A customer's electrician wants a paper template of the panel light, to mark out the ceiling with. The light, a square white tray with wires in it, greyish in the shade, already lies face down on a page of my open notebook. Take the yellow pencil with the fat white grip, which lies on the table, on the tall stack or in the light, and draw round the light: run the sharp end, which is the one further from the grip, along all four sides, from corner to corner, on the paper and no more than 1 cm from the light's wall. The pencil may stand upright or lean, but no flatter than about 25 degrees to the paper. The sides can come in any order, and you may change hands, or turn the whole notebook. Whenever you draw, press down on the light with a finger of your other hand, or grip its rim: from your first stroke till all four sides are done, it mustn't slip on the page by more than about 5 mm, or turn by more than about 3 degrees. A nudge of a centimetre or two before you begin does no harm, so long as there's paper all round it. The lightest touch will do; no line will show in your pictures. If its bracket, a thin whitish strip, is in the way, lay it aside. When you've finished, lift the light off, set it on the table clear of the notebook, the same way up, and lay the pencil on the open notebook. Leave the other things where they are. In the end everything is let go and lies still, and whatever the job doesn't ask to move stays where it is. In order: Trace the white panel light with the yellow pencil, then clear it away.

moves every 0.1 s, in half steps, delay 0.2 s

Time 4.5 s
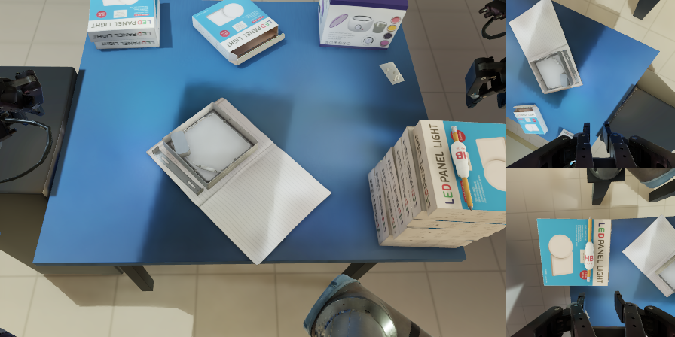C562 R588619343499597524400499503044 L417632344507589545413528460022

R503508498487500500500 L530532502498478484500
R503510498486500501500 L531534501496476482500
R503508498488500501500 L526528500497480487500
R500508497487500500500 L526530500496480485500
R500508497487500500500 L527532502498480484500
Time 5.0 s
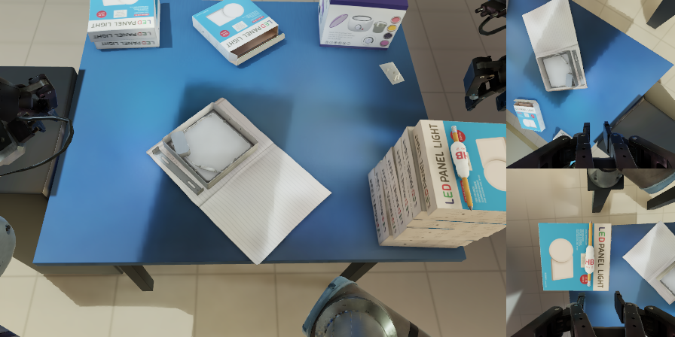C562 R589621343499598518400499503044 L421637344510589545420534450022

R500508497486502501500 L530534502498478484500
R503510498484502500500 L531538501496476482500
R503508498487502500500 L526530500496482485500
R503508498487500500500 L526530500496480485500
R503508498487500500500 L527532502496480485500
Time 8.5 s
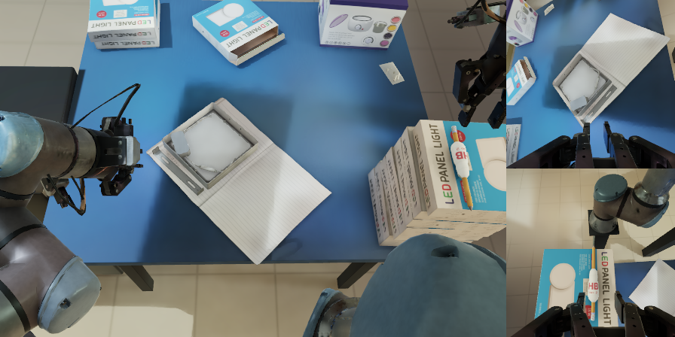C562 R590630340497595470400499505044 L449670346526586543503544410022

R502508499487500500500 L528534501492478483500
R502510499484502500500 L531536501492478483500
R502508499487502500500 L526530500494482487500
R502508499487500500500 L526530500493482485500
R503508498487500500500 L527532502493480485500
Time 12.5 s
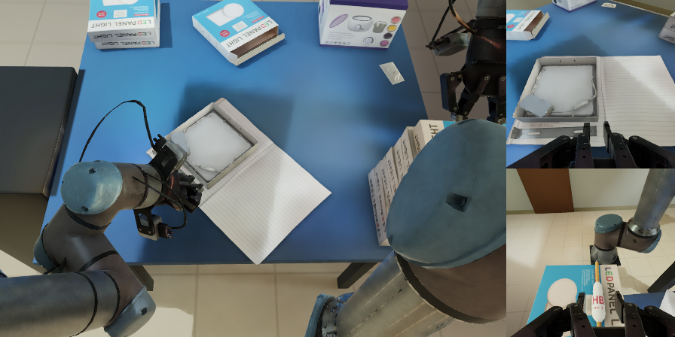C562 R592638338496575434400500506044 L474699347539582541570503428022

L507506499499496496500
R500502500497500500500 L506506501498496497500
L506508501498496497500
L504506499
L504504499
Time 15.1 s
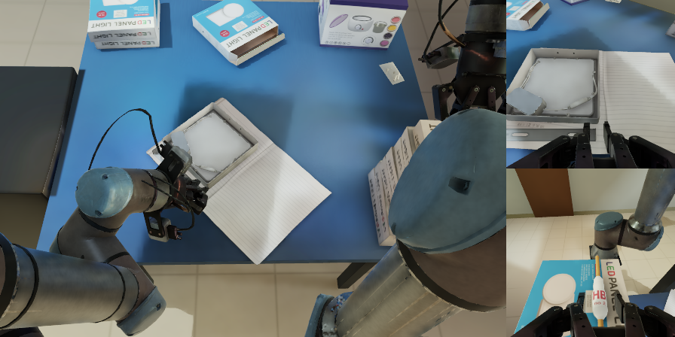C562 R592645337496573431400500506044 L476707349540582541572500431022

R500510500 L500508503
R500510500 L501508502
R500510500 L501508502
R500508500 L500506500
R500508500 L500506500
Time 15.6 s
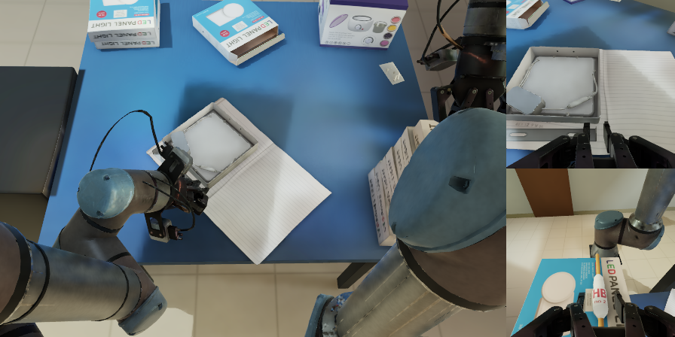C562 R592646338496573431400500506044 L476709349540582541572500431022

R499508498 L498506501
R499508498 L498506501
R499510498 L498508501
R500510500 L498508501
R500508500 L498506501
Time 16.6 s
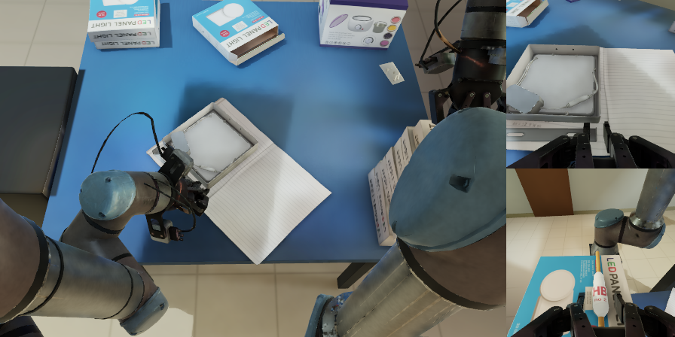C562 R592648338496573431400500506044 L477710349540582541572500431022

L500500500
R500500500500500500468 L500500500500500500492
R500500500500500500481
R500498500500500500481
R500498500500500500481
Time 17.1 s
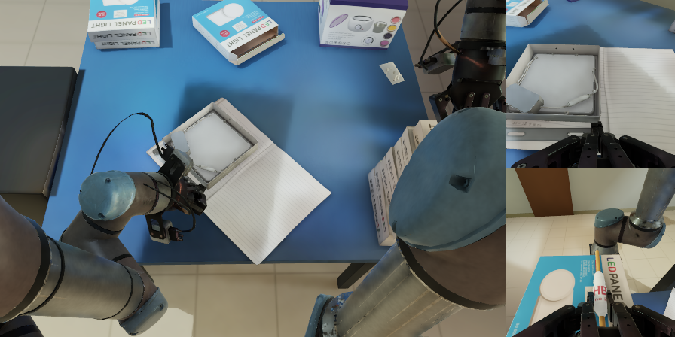C562 R592648337496573431400500506020 L476710349540582541572500431002

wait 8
R500496500 L500494500
R500492500 L500488500
R490486503501498502490 L496486498
R478482505 L493484498
R468480508502496503490 L491484495
R462480510504494505490 L487486493
R459478512504494505490 L487486493
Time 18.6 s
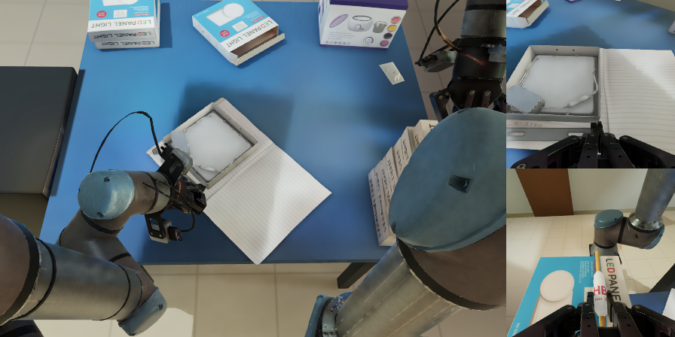C562 R591647338496573431400500506020 L476709349540582541572500431002

R456478512504492505490 L485488491
R456480512504492505490 L481490489
R454482513504492505490 L479492486
R454484513505492506490 L475494484
R454486513505492506490 L472496481
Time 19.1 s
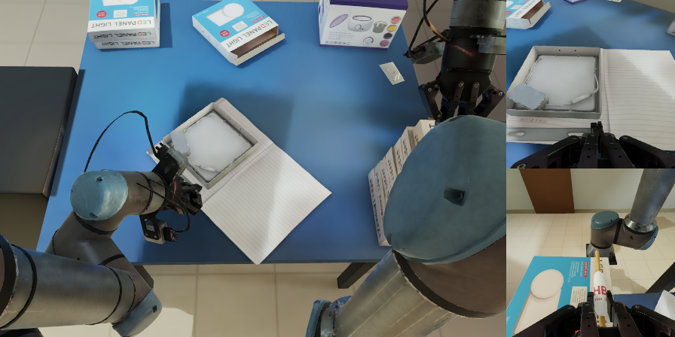C562 R585644340496574432400497503020 L474707347540582541572500431002

R453486514505492506490 L470498481
R457486513507492505490 L471498482
R456488515507492505490 L474500483
R456492515507490505490 L475502484
R456492515507490505490 L476504486
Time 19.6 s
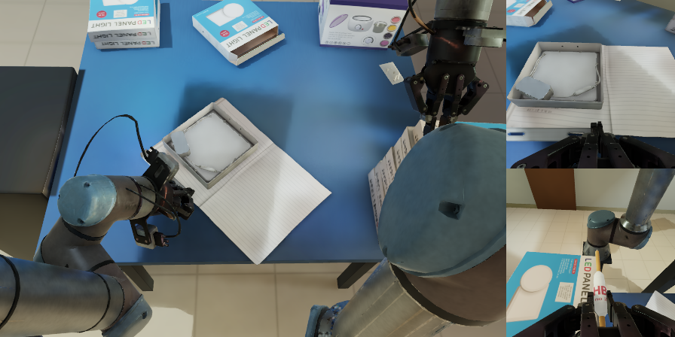C562 R579642342497575434400494499020 L470707345540582541572500431002

R454494516507490505490 L479506486
R454494516507490505490 L479508486
R454496516505490506490 L479510486
R454498516505490506490 L483510488
R454500516505490506490 L487510493
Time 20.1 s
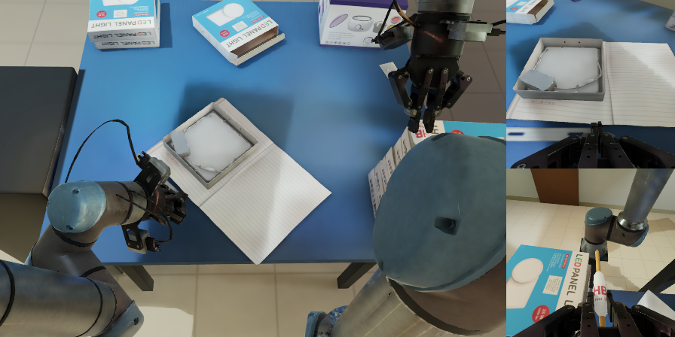C562 R572641344498577436401492494020 L467708343540582541572500431002

R455504517507490505490 L491510495
R454504519507490505490 L492512496
R454506519507488505490 L495512497
R454506519507488505490 L495512497
R461504515505490503490 L496510498
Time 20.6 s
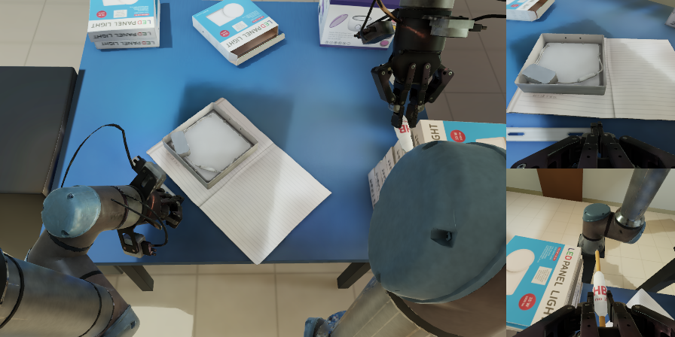C562 R565640346499579438401489488020 L465709341540582541572500431002

R461506515505490503490 L496508498
R461508515505490503490 L497506500
R460510517505490506490 L499506498
R457512516505490506490 L500504500
R455512517505490506490 L500504500
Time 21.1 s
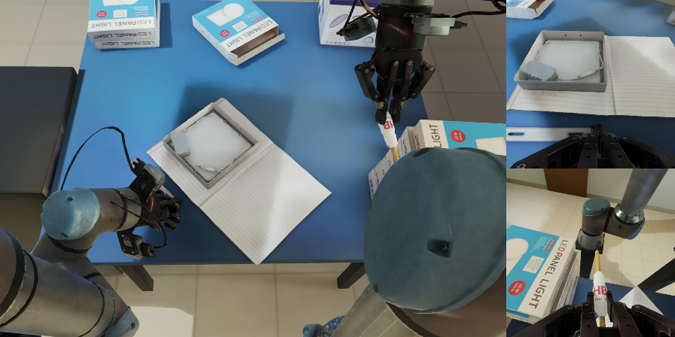C562 R559641349500581441402488482020 L464711341540582541572500431002

R455514517507488505490 L500504500
R454514519507488505490 L500504500
R464510516505490503490
R464512516505490503490 L500502500500500500520
R464514516505490503490 L500502500500500500520
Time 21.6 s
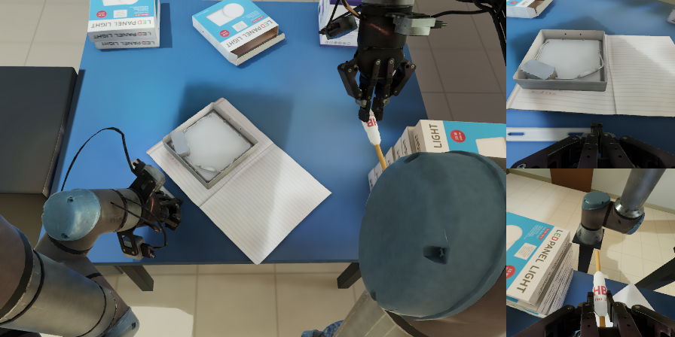C562 R552643351501582443404485477020 L464711341540582541572500431002

R461516515505490503490 L500500500500500500520
R460518517507490505490 L500500500500500500520
R457518516507490505490 L500500500500500500507
R457520516507488505490
R457520516507488505490
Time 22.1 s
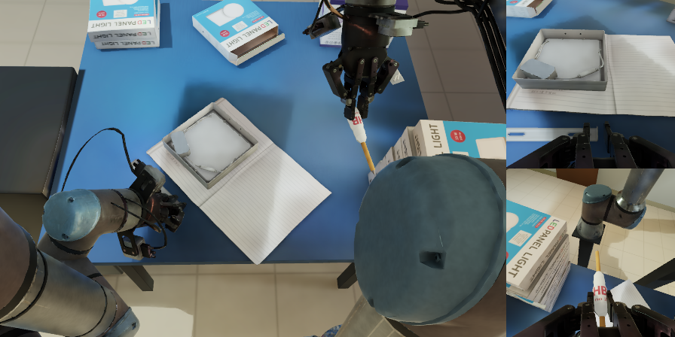C562 R547645353502584446405484471020 L464712341540582541572500431022

R457520516505488503490
R457520516505488503490 L500494500
R457522516505488503490 L501490502
R457522516505488503490 L501484502
R458522518507488505490 L502482503
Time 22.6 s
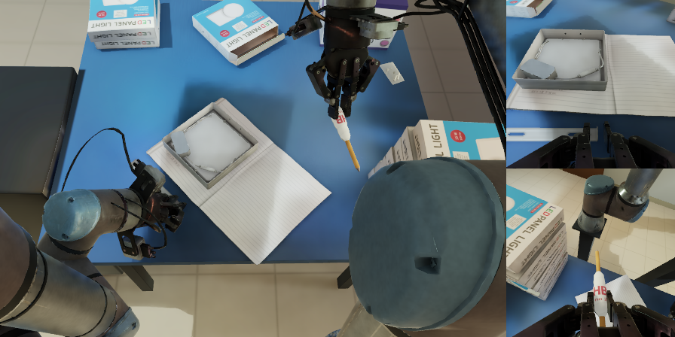C562 R541647356504586449408483465020 L464712341540582541572500431022

R458522518507488505490 L504480505
R458524518507488505490 L504478505
R458524515505488503490 L505478506
R458524515505490503490 L504478505
R460524514505490503490 L511478507502500499500
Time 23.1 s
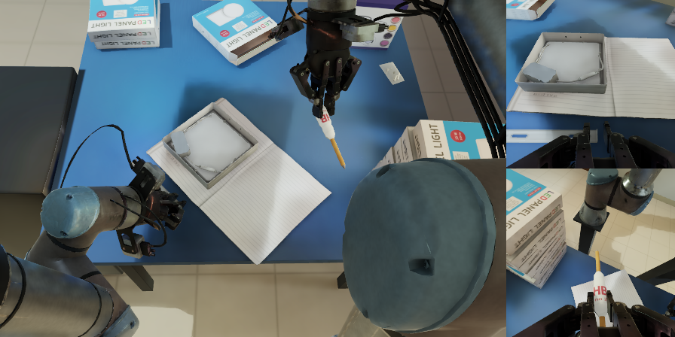C562 R534650359505587452410482459020 L464709341540582541572500431022

R458524515505490503490 L516480510505500496500
R458526515505488503490 L521480514506500495500
R458526515505488503490 L525480516508502494500
R458526515505488503490 L526480517508502494500
R458526515505488503490 L528480519508502494500
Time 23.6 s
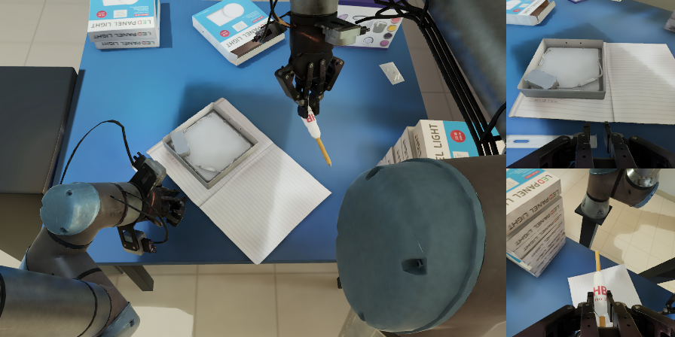C562 R528654361506589455413482454020 L466706342541581542572500431022

R458528515505488503490 L528480519508502494500
R460526514504490502490 L526482517508502494500
R460526514504490502490 L526482517508502494500
R460526514504490502490 L526482517508502494500
R460526514504490502490 L526482517508502494500
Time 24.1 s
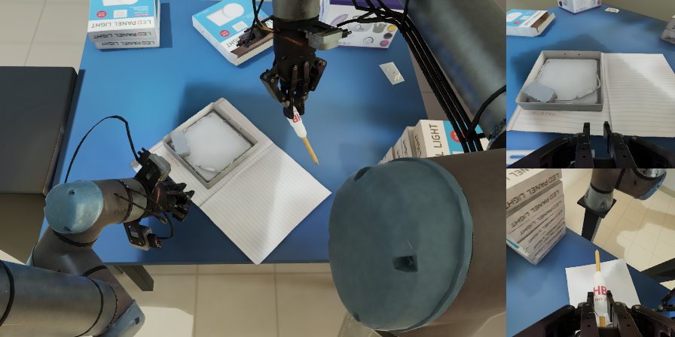C562 R522657363507590457416482448020 L470703345544578545571501430022

R458526515505490503490 L526482517507502492500
R458526515505490503490 L526482517507502492500
R458526515505490503490 L526482517508502494500
R458526515505488503490 L526482517508502494500
R458526515504488502490 L526482517508502494500
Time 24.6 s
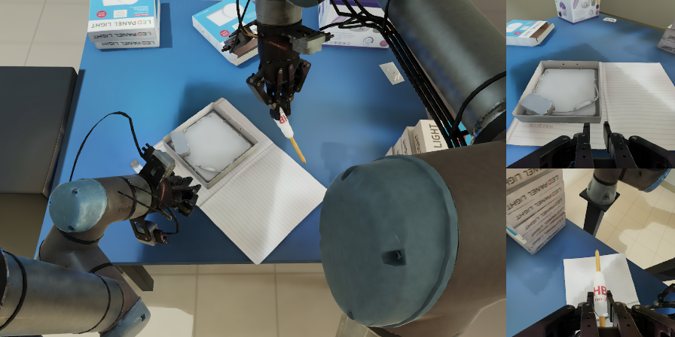C562 R516661365508591460419482444020 L473701348547575547571501429022

R458526515504490502490 L524486517508502494500
R458526515504490502490 L521488514506500495500
R460526514504490502490 L520490512506500495500
R458526515504490502490 L520492512505500493500
R458526515506490501490 L520492512503500495500
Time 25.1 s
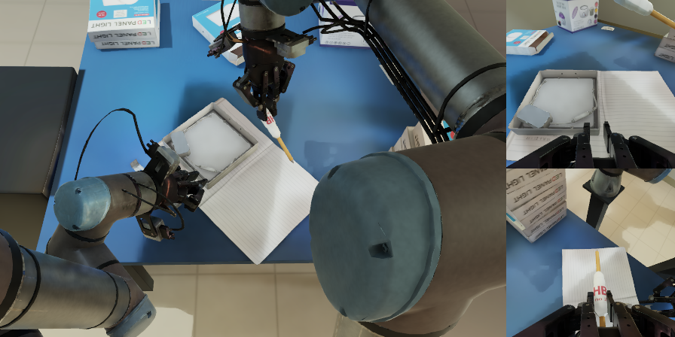C562 R510665367509592462423483439020 L477699350549571550570501429022

R458526515506490501490 L518494514503500495500
R458526515506490501490 L519494511503502495500
R460524514504490502490 L517494512503502495500
R460524514504490502490 L516494510503502495500
R460524514504490502490 L516496510505500496500
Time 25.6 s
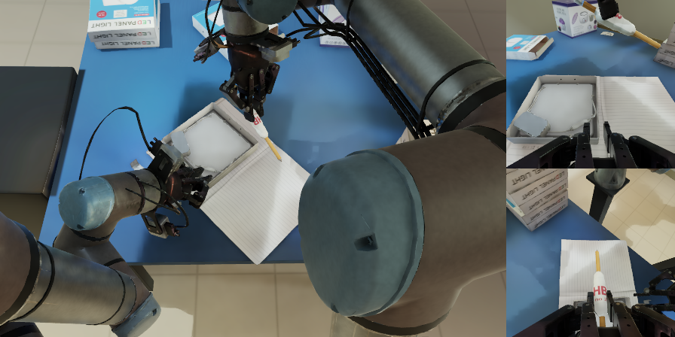C562 R504668369510593465426484435020 L479698352551569551570501429022

R459524512504492502490 L516498510503500495500
R457524513504492502490 L516498510503500495500
R457524513504492502490 L517498512503500495500
R457524513504492502490 L517498512
R457524513504490502490 L517500512503500495500
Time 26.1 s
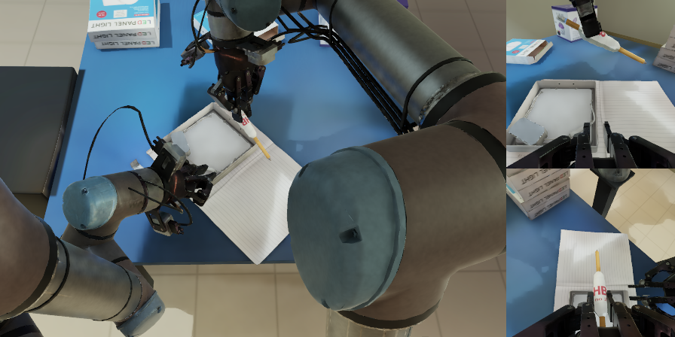C562 R498672371511594468429485431020 L481697353553567552570500428022

R459524512504490502490 L516500510
R457524511506492501490 L513500507
R457524511506492501490 L509500505
R456522512506492501490 L507500502
R456522512504492502490 L504500502
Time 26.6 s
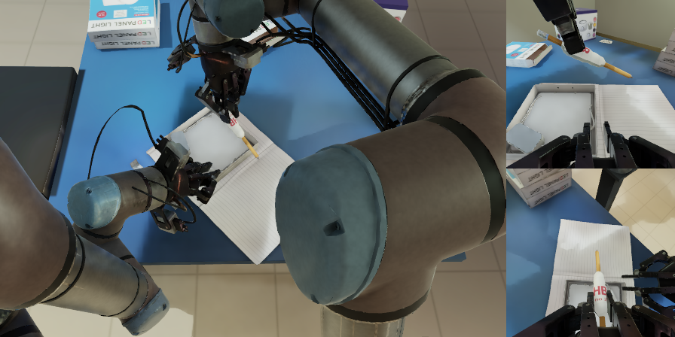C562 R492675373511595470432485428020 L484697355554565553570500429022

R456522512503492500490
R456522512503492500490
R456522512503492500490
R457522511503494500490
R456520512504494502490
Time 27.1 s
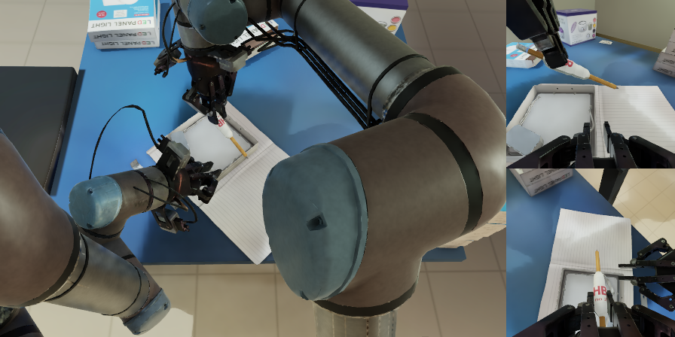C562 R485678375512595473435487425020 L484697355555564553570500428022

R455520510504494502490
R455518510504494502490
R453518509503494500490
R453518509503494500490
R453518509
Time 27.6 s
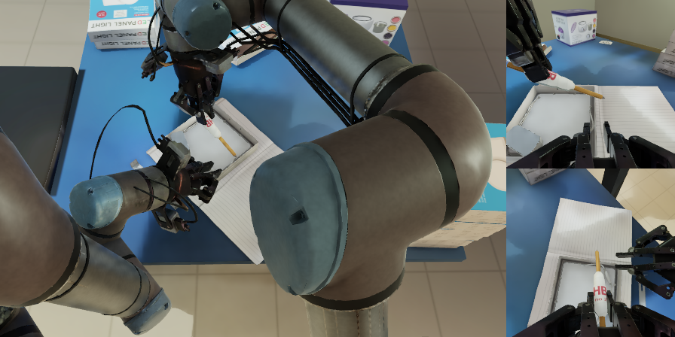C562 R479681376512596475438488423020 L484697355555564553570500428022

R455518510503496500490
R456516509
R468514508503496500490
R469512506
R471510505
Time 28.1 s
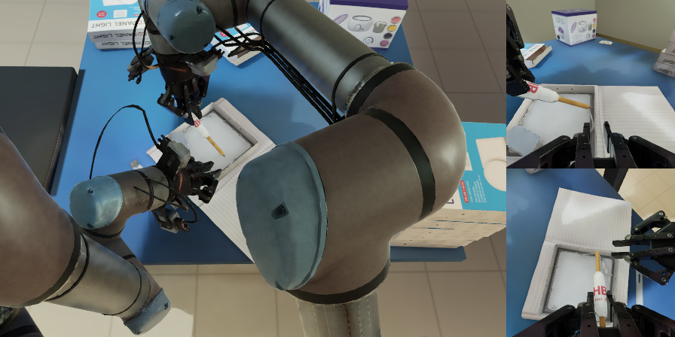C562 R472684378513596476440488421020 L484697355555564553570500428022

R471508505
R471508505503498500490
R472508504
R476508501
R477506503
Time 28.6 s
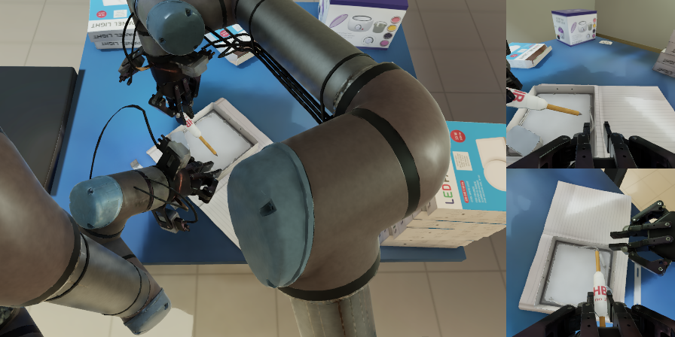C562 R468685379513597477441489420020 L484697355555564553570500428022

R480506503
R481506502
R484506502
R486506501500498500490
R486504501
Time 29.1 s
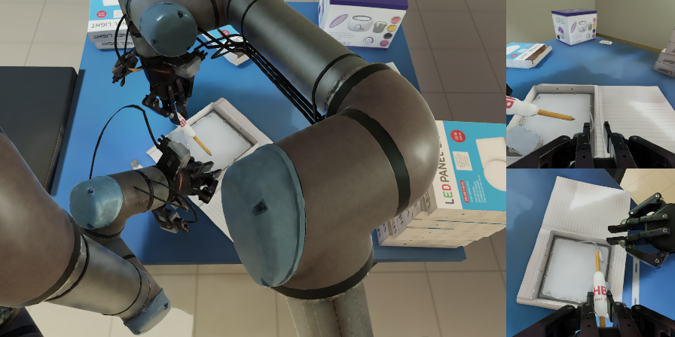C562 R464686379513597478441490420020 L484697355555564553570500428022

R487504500
R488504501
R490504500
R490504500
R490504500
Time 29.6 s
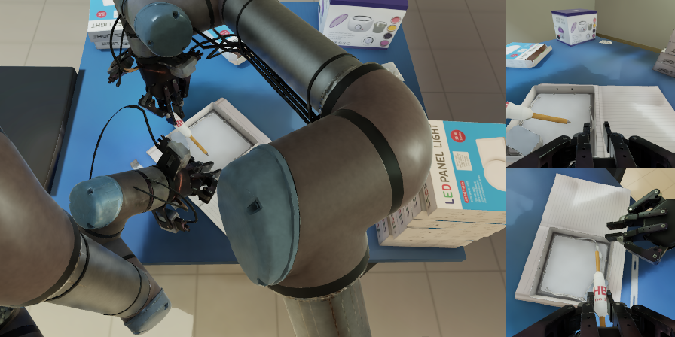C562 R462686379513597478442490419020 L484697355555564553570500428022

R490504500
R490504500
R492504499
R492504499501498502490
R492504499
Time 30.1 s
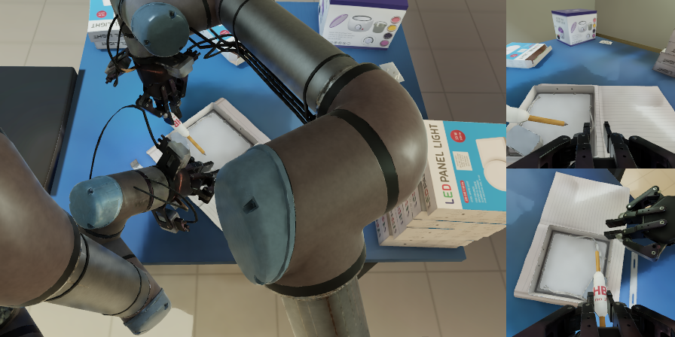C562 R461686380513597479442490419020 L484697355555564553570500428022

R491504502
R493504501
R494504499
R496504501
R497502500
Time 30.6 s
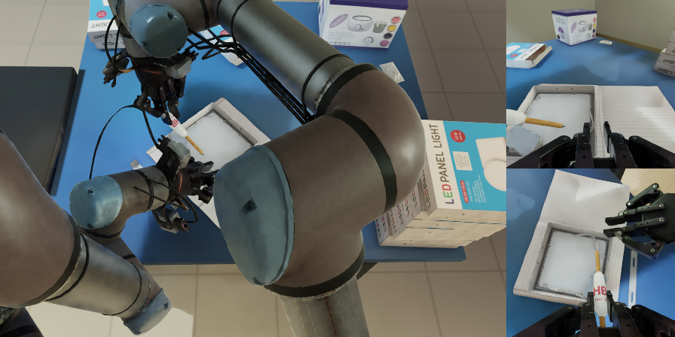C562 R460686380512597479442490419020 L484697355555564553570500428022

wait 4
L501506502
L504514505
L507520505
L508524507
L507520505
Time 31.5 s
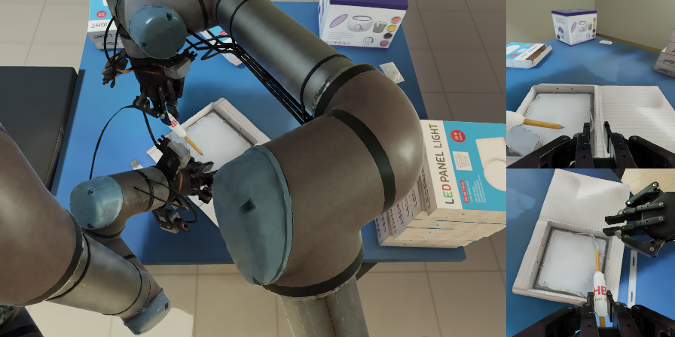C562 R459687380512597479443490419020 L484698355555564553570500428022

L504520505
L504518505
L504518505
L502518503
L502518503
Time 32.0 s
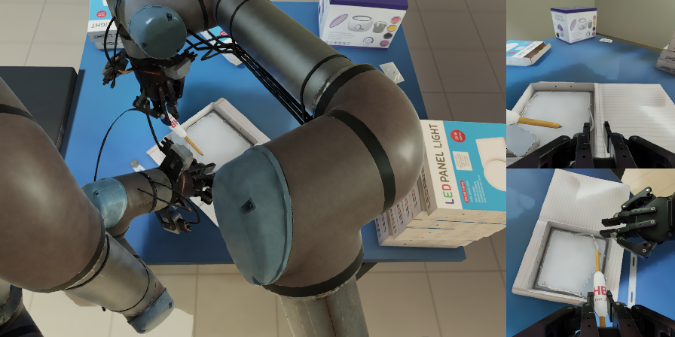C562 R459687380512597479443490419020 L485701356555564553570500428022

L502516503
L502514503
L502514503
L502512503
L501512502
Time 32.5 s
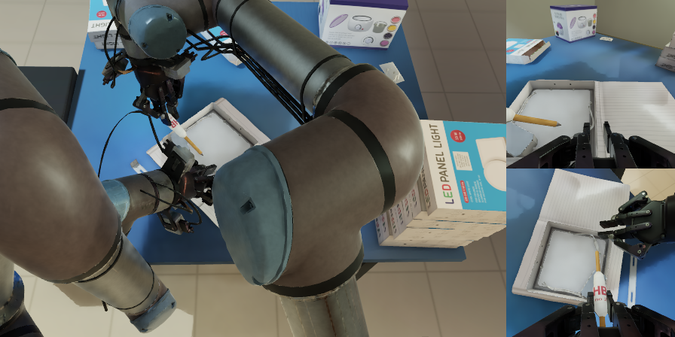C562 R459687380512597479443490419020 L486703356555564553570500428022

L501510502
L501510502
L501510502
L501510502
L501510502
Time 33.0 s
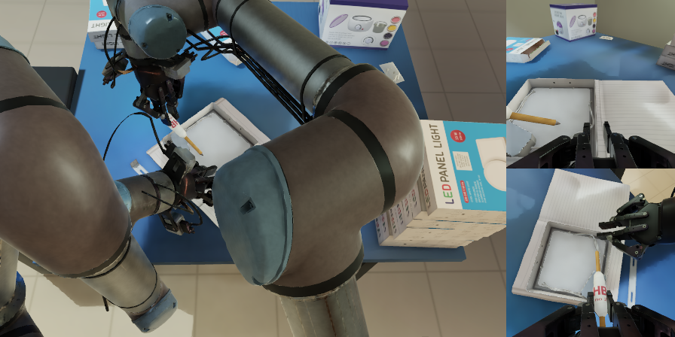C562 R459687380512597479443490419020 L486704356555564553570500428022

L501510502
L501510502
L500510500
L500508500
L500508500
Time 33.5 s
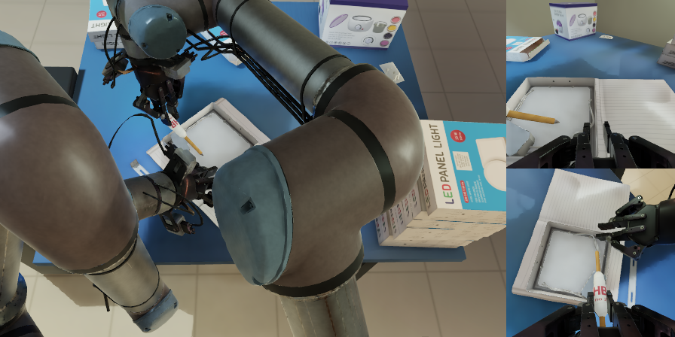C562 R460687380512597479443490419020 L486706357555564553570500428022

L500506500
L500506500
L500504500502500499478
L500502500502500499478
L500502500500500500478
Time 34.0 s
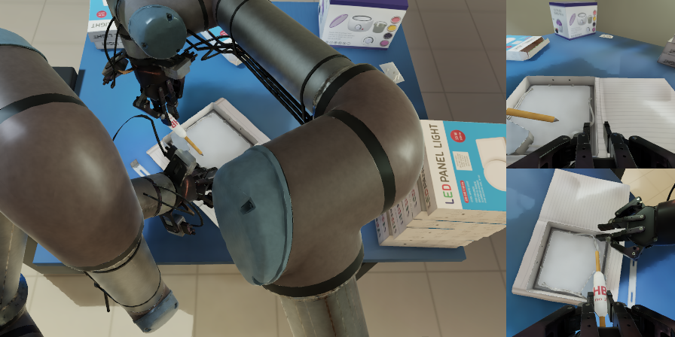C562 R460687380512597479443490419020 L486707357555564553570500428022

hold
L500502500500500500492
hold
hold
hold
